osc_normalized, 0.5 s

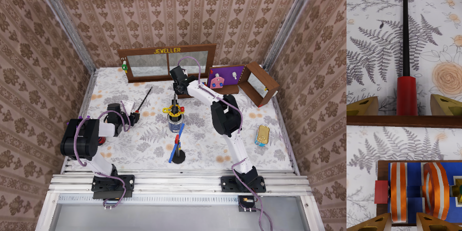R 508 -28 88, 59 3 -81, 10 -99 3, 20. L 378 250 36, 74 -28 -61, -35 -94 1, 42. Camera -172 -22 947, 50 4 -86, 2 -100 -4

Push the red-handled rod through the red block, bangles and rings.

[0.001, 0.007, 0.050, 0.006, -0.005, 0.004, 0.58, 0.000, 0.003, 0.002, -0.001, 0.002, 0.003, 0.09]
